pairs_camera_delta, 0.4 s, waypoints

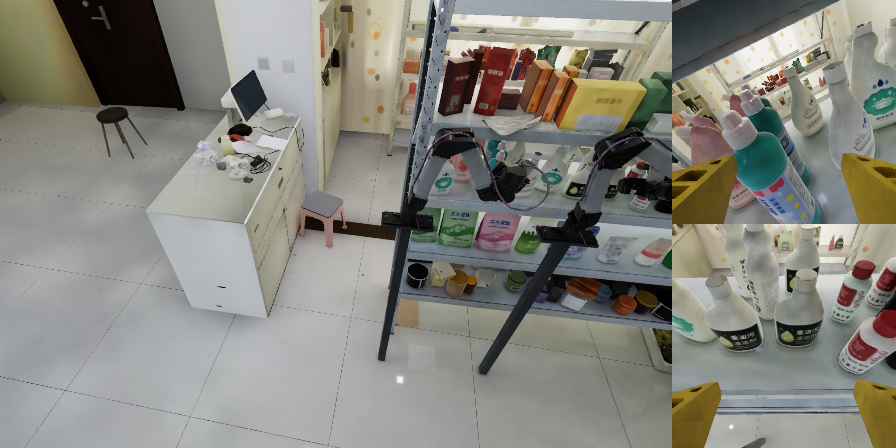R 1143 -146 1390, 12 -23 97, 99 10 -10, 94. L 690 -211 1429, 43 -60 67, 83 56 -3, 75. Camera 1031, 0 -72 -69

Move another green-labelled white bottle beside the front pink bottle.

R: position x=+0 y=+0 z=+0 rotation rx=+0.1 ry=-0.1 rz=+0.1 | L: position x=+168 y=+0 z=+29 rotation rx=+2.7 ry=+1.3 rz=+3.4 grip=+1
